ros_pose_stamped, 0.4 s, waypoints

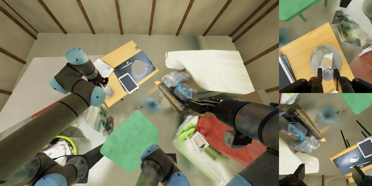R 373 -364 423, 47 1 -88, -1 100 0, 88. L 554 149 151, 0 0 -100, -17 99 0, 24. Camera 283 -106 789, 32 -2 -95, -1 -100 2
right_pose: {position: {x: 0.3729, y: -0.3639, z: 0.4231}, orientation: {x: -0.006, y: 0.970, z: 0.003, w: 0.241}}
right_gripper: {position: 0.0876}
left_pose: {position: {x: 0.5539, y: 0.1489, z: 0.1512}, orientation: {x: 0.083, y: -0.997, z: -0.001, w: 0.002}}
left_gripper: {position: 0.0236}

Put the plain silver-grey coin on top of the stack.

left_pose: {position: {x: 0.5492, y: 0.1464, z: 0.1360}, orientation: {x: 0.082, y: -0.997, z: 0.001, w: 0.004}}
left_gripper: {position: 0.0000}
